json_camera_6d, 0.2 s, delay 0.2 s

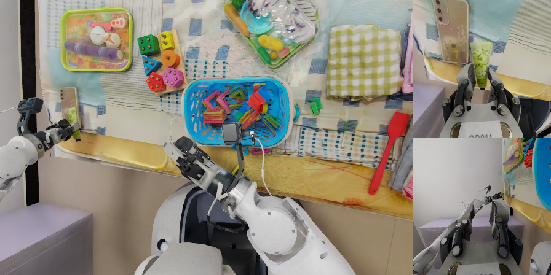R -72 18 504, -79 -58 21, 29 -5 95, 34. L -433 -39 795, 26 -42 87, 93 -14 -34, 27. Camera 701, -31 11 -95
{"right": {"position": [-0.072, 0.018, 0.504], "rotation": [0.538, -0.817, -0.208, 0.292, -0.051, 0.955], "gripper": 0.034}, "left": {"position": [-0.433, -0.039, 0.795], "rotation": [-0.268, -0.898, -0.350, 0.929, -0.143, -0.342], "gripper": 0.027}}

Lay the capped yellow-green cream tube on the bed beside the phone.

{"right": {"position": [-0.071, 0.018, 0.504], "rotation": [0.539, -0.816, -0.209, 0.293, -0.050, 0.955], "gripper": 0.034}, "left": {"position": [-0.432, -0.038, 0.808], "rotation": [-0.235, -0.905, -0.353, 0.938, -0.117, -0.326], "gripper": 0.000}}
